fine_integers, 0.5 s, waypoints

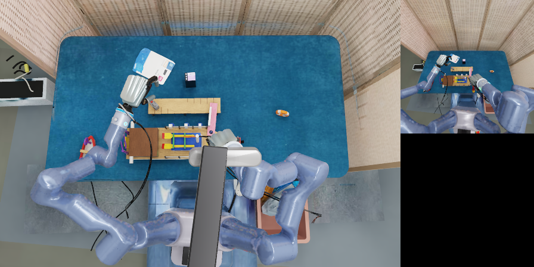R 258 -47 398, -64 10 -76, 71 47 -53, 28, tips -34 82 131, -32 133 132, -28 83 92, -42 84 79, -72 98 93. L 501 197 331, 19 -65 -74, 87 -23 43, 31, tips 17 80 124, 15 133 127, 15 85 84, 29 85 71, 58 99 87. Camera 167 9 1422, 17 1 -99, 6 -100 0
25813,-4685,39808,-13030,-20985,3506,2841,-3379,8218,13067,-3161,13349,13168,-2779,8340,9199,-4188,8403,7851,-7175,9763,9270,50096,19716,33138,20214,13338,-2782,3055,1734,7982,12428,1452,13332,12650,1496,8506,8436,2910,8495,7087,5777,9884,8724

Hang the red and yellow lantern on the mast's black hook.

33519,-9391,38332,-13011,-23683,2257,0,-3382,8207,13074,-3161,13348,13167,-2778,8340,9197,-4188,8403,7850,-7164,9746,9255,50074,19690,33130,20230,13316,-2783,3387,1727,8009,12414,1448,13307,12644,1495,8506,8434,2910,8495,7087,5780,9888,8729
